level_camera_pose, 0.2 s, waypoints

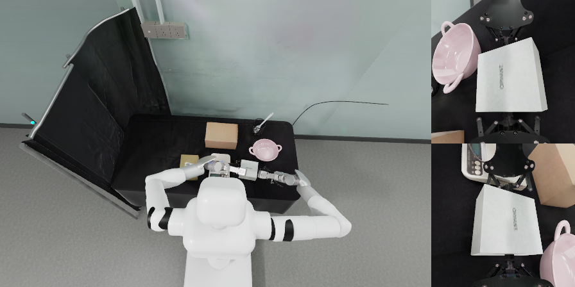R 286 1331 537, -61 64 47, 17 -47 87, 0. L 162 1329 563, 67 70 25, -17 48 -86, 0. Camera 1377, 1 87 49, 100 -1 0
R571833384439564547517453587000 L541832391567570525483548414000

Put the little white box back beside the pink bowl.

R571835384438563547517453586000 L541835390568569525483548414000
